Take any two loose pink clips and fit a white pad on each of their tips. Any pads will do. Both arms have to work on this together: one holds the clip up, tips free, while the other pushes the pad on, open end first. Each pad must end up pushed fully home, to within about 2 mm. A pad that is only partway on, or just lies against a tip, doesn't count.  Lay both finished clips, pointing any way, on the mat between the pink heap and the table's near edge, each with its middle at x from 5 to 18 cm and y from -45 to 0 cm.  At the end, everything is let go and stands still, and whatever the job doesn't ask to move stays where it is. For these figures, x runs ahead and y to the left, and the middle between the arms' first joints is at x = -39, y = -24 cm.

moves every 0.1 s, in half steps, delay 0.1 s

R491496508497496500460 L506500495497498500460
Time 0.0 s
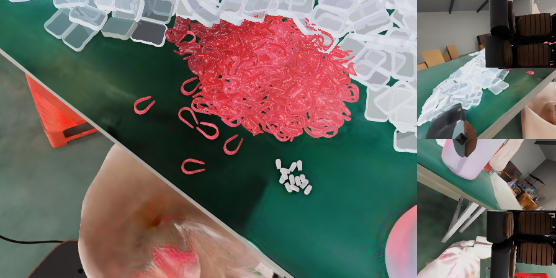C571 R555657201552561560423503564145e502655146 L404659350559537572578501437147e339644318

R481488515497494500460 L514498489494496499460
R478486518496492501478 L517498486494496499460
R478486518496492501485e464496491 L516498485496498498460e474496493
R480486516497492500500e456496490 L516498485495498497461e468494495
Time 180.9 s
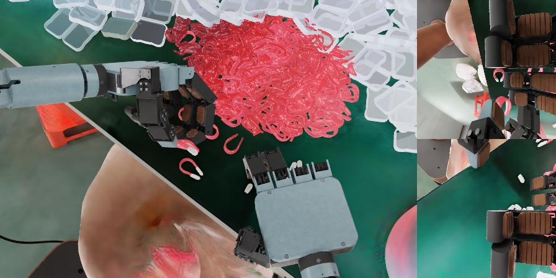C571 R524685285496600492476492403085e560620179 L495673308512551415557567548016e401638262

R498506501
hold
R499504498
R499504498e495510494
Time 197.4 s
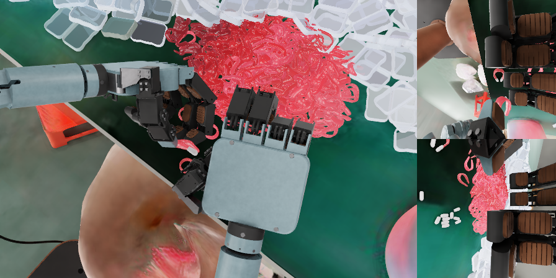C571 R515660308510587547448545428027e526643185 L495673308512551415557567548016e401638262

R491554464475458482500e587460486
R508568452470464486500e579458482
R524572447468474490500e567460481
R533566445471482490500e554464481
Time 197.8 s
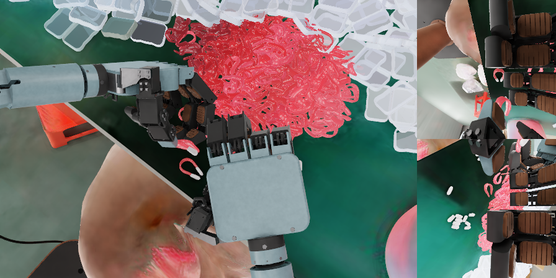C571 R512672300506594532478533408027e544635182 L495673308512551415557567548016e401638262

R534558447472488492500e544468482
R531544459479494494500e531476485
R519524476489496496500e516486492
R509508492e506494498
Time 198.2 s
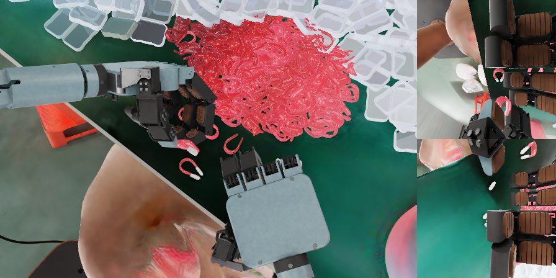C571 R518683290508598516487517402027e552629179 L495673308512551415557567548016e401638262

hold
hold
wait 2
R510502502496506508500
R519506508491512515500
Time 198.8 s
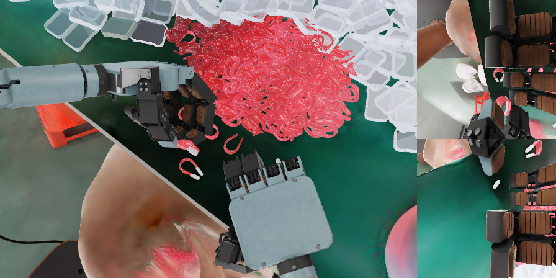C571 R519683290508599515486515402027e553629178 L495673308512551415557567548016e401638262

R519508508490512516500
R519506508488512517500
R511512504494506508500
R503518500
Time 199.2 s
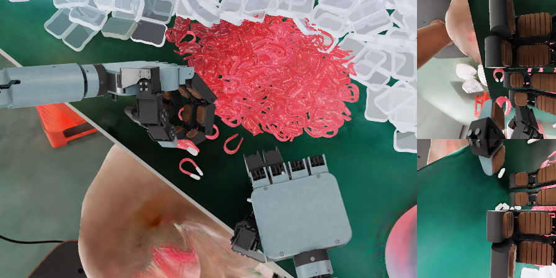C571 R524685291497600507477506403027e553629179 L495673308512551415557567548016e401638262

R499512498
R498504491
R497502484
R495502484
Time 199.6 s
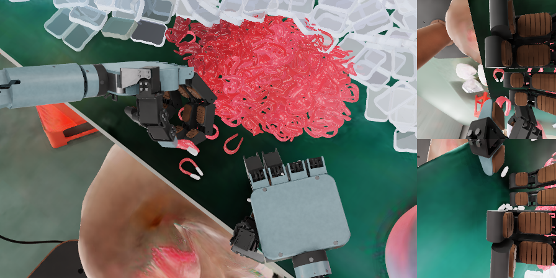C571 R523687290497600507477506403027e552629179 L495673308512551415557567548016e401638262

R496500485
R498500488
R499492496
R499484498
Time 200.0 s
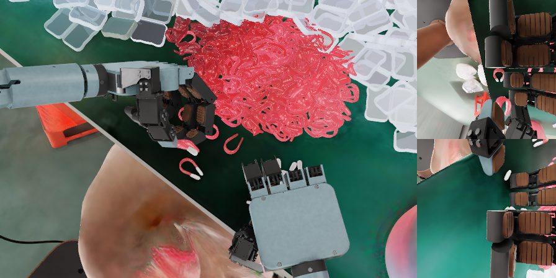C571 R522686288497600507477506403028e553630176 L495673308512551415557567548016e401638262

R497488500502498499500
R494496502503498495500
R494498502505498493500
R494498502505498496500
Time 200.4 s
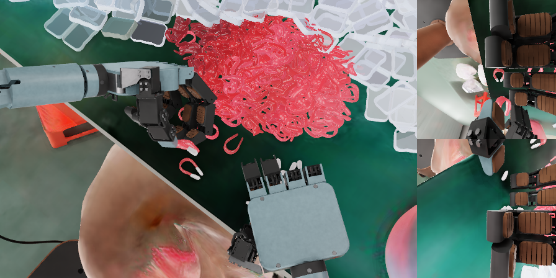C571 R522685288500600508478508403028e554630175 L495673308512551415557567548016e401638262

R497500503502498496500
R494498502502498496500
R496498501
R496498501502498496500
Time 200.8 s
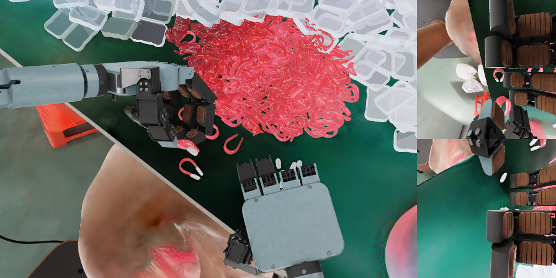C571 R521685288503599510479510403028e553630175 L495673308512551415557567548016e401638262

R497498503
R497498503503498497500
R496498501503498497500
R496500501502498496500
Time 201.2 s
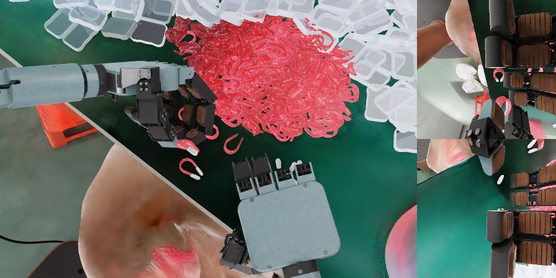C571 R521684288505599512481513403028e553630176 L495673308512551415557567548016e401638262

R496498501502498496500
R494498502502498496500
R497500503502498496500
R497500503
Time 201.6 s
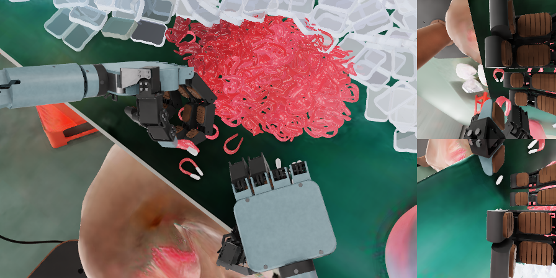C571 R520684289508599513483515403028e553630176 L495673308512551415557567548016e401638262

hold
hold
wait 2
R507502505496502508500
R513506507493504516500
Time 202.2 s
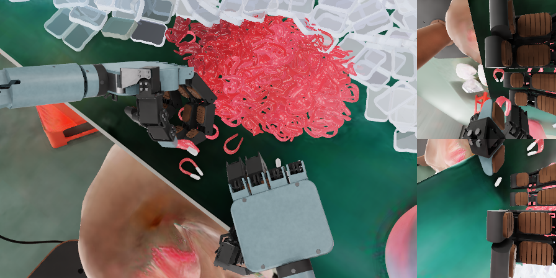C571 R519684289507599513483514403028e553630177 L495673308512551415557567548016e401638262

R518510509490504516500
R518512509488504517500
R509512505495502509500
R504516502
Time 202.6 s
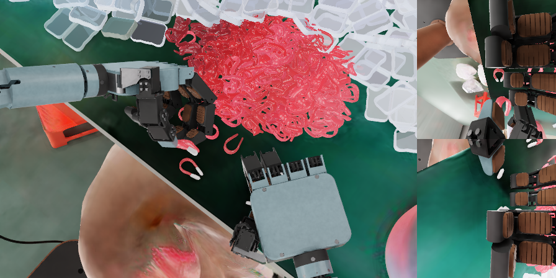C571 R523686291495600506479505402028e553628180 L495673308512551415557567548016e401638262

R498510494
R497504490
R497500487
R500502484
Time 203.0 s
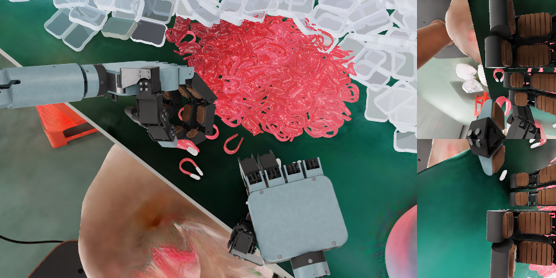C571 R521687290494600507479505402028e553629179 L495673308512551415557567548016e401638262

R497502484
R499500486
R499500493
R500496497
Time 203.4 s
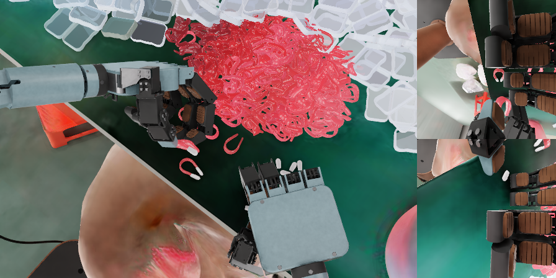C571 R521687287494600506479505402028e554629177 L495673308512551415557567548016e401638262

R500490500
R493486504505498491500
R485486507510492481500
R481486508512490483500
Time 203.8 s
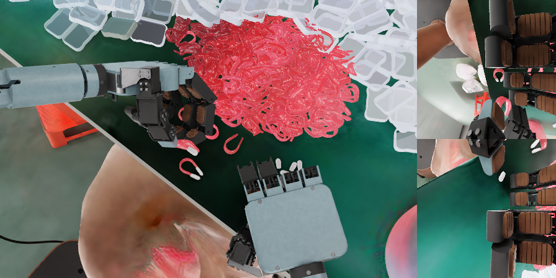C571 R521685287500600509481509402028e554629176 L495673308512551415557567548016e401638262

R482488507512490483500
R488494504505494491500
R497498503
hold
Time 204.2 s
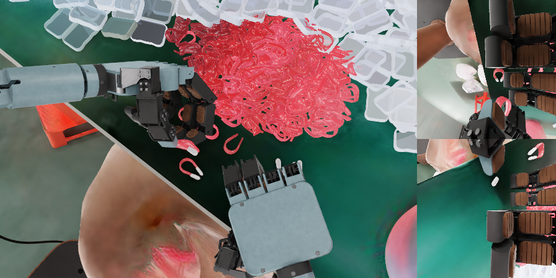C571 R518684288509598515487516402028e554629177 L495673308512551415557567548016e401638262

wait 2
L498500501505504496500
L498498501512510493500
L498500501514510491500
L498500501512510493500
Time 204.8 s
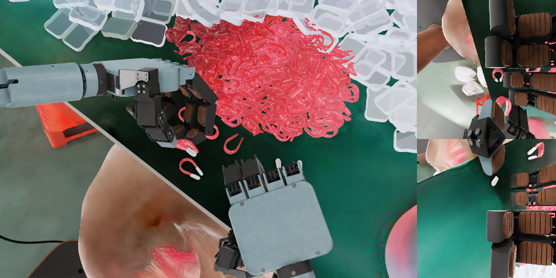C571 R519684288509598515487516402028e554629177 L495673308510556417562562549016e399640264

L498500501512510493500
L498498501514510491500
L497498500514510491500
L498498501511510491500e467524532
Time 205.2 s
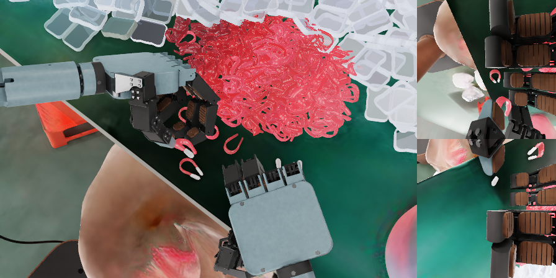C571 R518684288509598515487516402028e554629177 L495672308508563423569552550016e394645268

L498498501515512487500e460526540
L497500503526516484500
L499498498523516481500
L499496498520514481500
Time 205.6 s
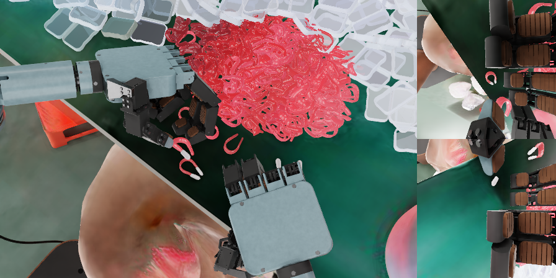C571 R518684288509598515487516402028e554629177 L495671308508574433580536549017e387649275

L499496498520512481500
L500494497520510481500
L502494496520510481500
L502494496519508479500
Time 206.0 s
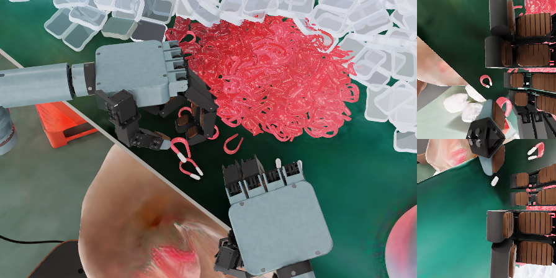C571 R518684288509598515487516402028e554629177 L495671308513584447588515545017e386649277

L502496496519504479500
L502494493520502481500
L504494492520502481500
L503496495520500481500
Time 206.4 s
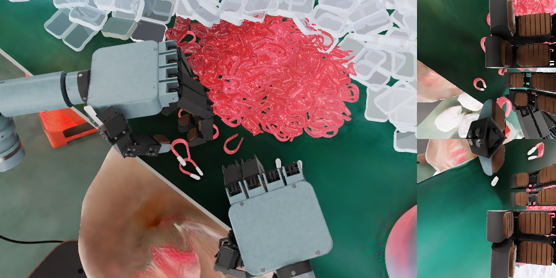C571 R518684288509598515487516402028e554629177 L495669307525589462590493543017e388648275

L503496495520498481500
L504496492520496481500
L504496492517496486500
L503496495512498490500
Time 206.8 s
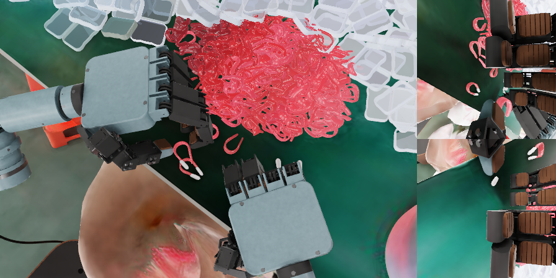C571 R518684288509598515487516402028e554629177 L496669306538590478587473541017e390647273

L502498496511498491500
L502498496511498491500
L503498497511498491500
L503498497512496493500
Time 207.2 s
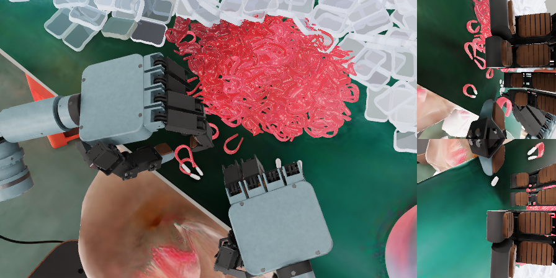C571 R518684288509598515487516402028e554629177 L497668305544589487584464540017e391647272

L502498496512496493500
L502496496511496491500
L502498499506498495500
hold
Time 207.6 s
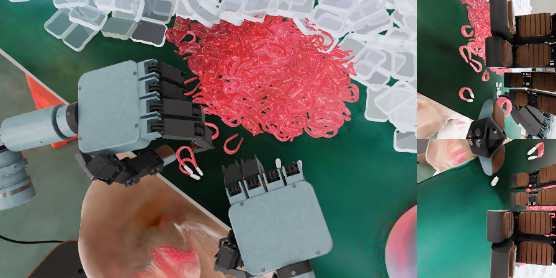C571 R518684288509598515487516402028e554629177 L497668304550587496581455539017e392646272

hold
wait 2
R504502502502500499494
R508506504500502497494
R509506505
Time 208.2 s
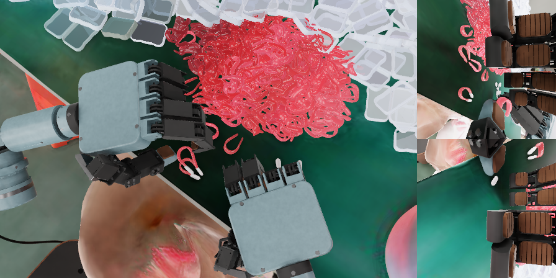C571 R519684288510598515487517402024e553629177 L497668304550586496581455538017e392646272

R508504506502500499500
R509506505502500496500
R507506505
R505504503
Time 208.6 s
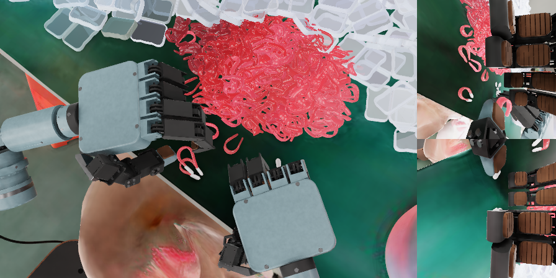C571 R521685289511598516487517402022e553629178 L497668304550586496581455538017e392646272

R505502503500500497500
hold
R500504500
R500506500
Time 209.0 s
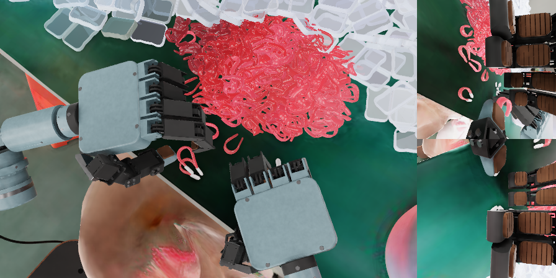C571 R521685290513598516487518402022e552629179 L497668304550586496581455538017e392646272

R500506500
R499504498
R499504498
R500504500
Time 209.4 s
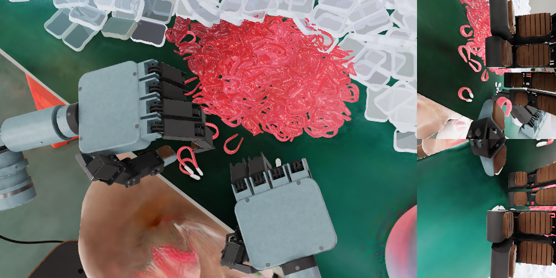C571 R522686290513598516487518402022e552630179 L497668304550586496581455538017e392646272

R500506500
R500506500
R499504498
R499504498
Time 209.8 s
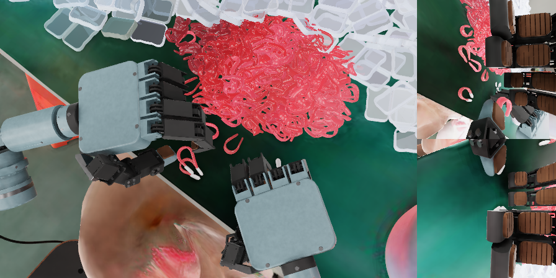C571 R522687290513598516487518402022e551630180 L497668304550586496581455538017e392646272

R500506500
R500506500
hold
hold
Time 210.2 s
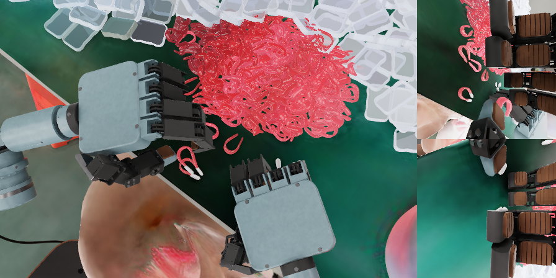C571 R522688290513598516487518402022e551630180 L497668304550586496581455538017e392646272

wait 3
R500502500500500500492
R498504501500500500492
R498504501
hold
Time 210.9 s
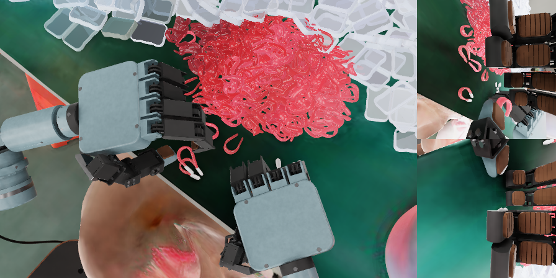C571 R521689290513598516487518402013e551631180 L497668304550586496581455538017e392646272

hold
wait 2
R502502499
R502504499
hold
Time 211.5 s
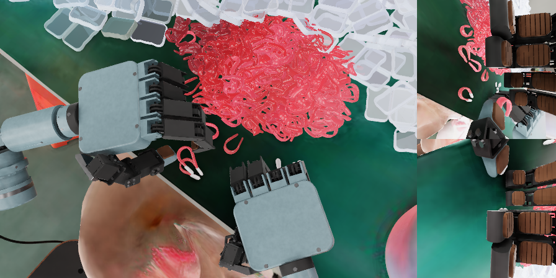C571 R521689290513598516487518402013e550631180 L497668304550586496581455538017e392646272

hold
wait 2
R500502500500500500493
R498504501500500500493
hold
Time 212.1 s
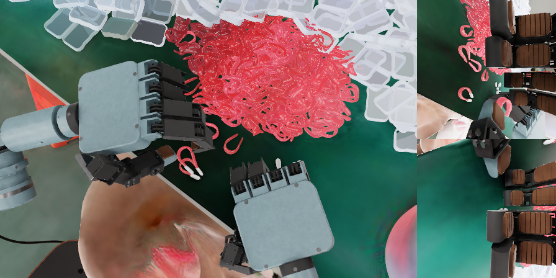C571 R521689290513598517487518403007e550631180 L497668304550586496581455538017e392646272

hold
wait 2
R503476500
R504452502
R500468500
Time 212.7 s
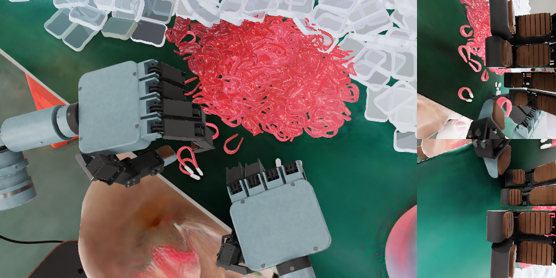C571 R520687290513598516488517402006e551630180 L497668304550586496581455538017e392646272

R503492500
hold
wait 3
L505502509e504498512
L513502528e515492534
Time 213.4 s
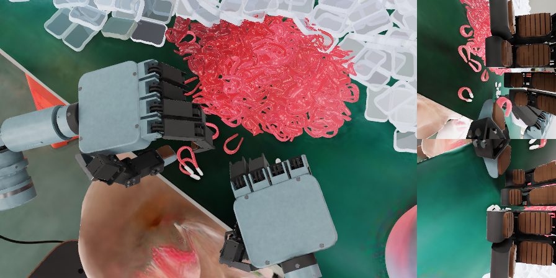C571 R521684291513598516487518402006e553629179 L497668305550586496581455538017e392646273

L513498535e518490537
L506498521e509494521
L501500504
hold
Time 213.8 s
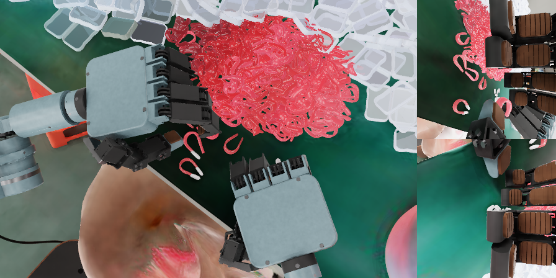C571 R521684291513598516487518402006e553629179 L499668310550586496580455538017e395644278

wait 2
R500498500501502502500e499502498
R498492504501502504500e499502498
R495486509501504507500e498500501
R494476515505506509500e498500504
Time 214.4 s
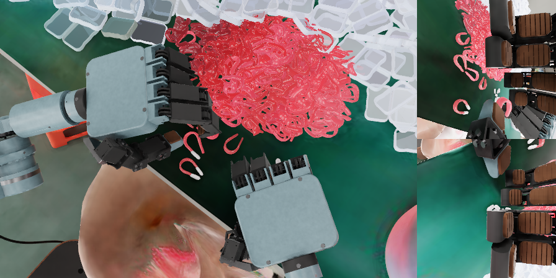C571 R521683291511598516485518403006e553629179 L499668310550586496580455539017e395644278

R493470516506508513500e497502503
R492466519504510515500e495502504
R491462520504510517500e497502505
R493456523506512521500e495500507
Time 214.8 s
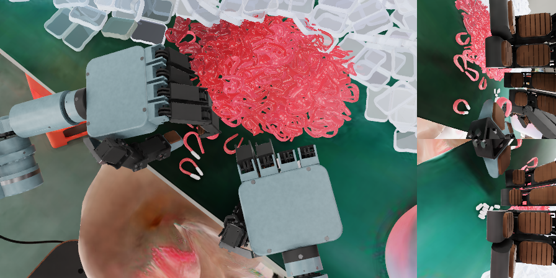C571 R520677295503598519477519404006e552629180 L499668310550586496580455539017e395644278

R496456524505514522500e494502508
R496456524503516523500e494502508
R499458524503516526500e494502508
R501460523501516530500e492502509
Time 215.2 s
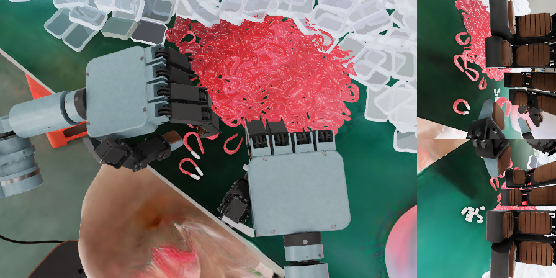C571 R520667300488597523464517408006e551629181 L499668310550586496580455539017e395644278

R506464521500518528500e494502508
R508470519497518528500e492502509
R507474518496518529500e492502509
R505480516494518531500e492502509
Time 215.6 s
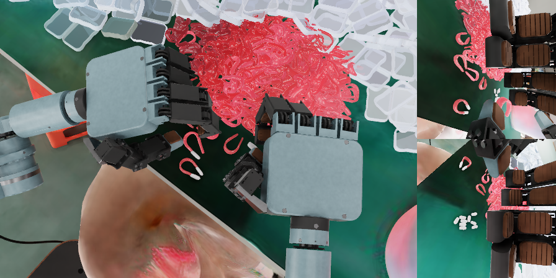C571 R521660304471592525449507414006e550630183 L499668310550586496580455539017e395644278

R504490512490516532500e492502509
R505498509488514530500e492500509
R502504506487514531500e492500509
R497510503484514531500e492502509
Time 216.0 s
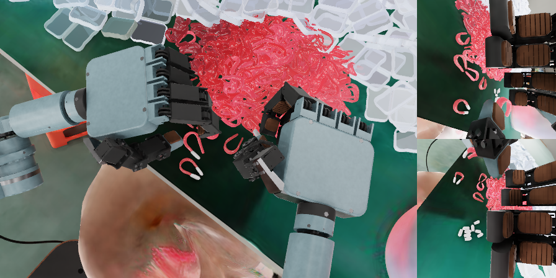C571 R522659307453585522440487421006e548630185 L499668310550586496580455539017e395644278

R490514500484512531500e490502510
R486520499483510530500e492502509
R482526494480508526500e492500509
R477526491480506526500e494500508
